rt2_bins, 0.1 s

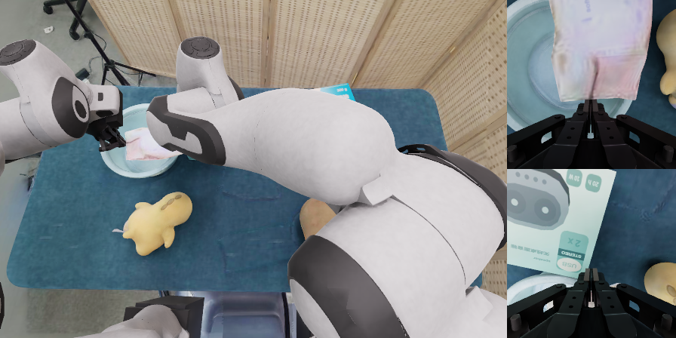R 516 179 159, -5 22 -98, -97 -22 0, 1. L 484 379 177, 1 -7 -100, -97 -23 1, 1. Camera 155 -3 853, 37 1 -93, 5 -100 0

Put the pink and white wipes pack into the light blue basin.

0 133 135 125 128 128 127 254 133 135 125 129 127 127 255
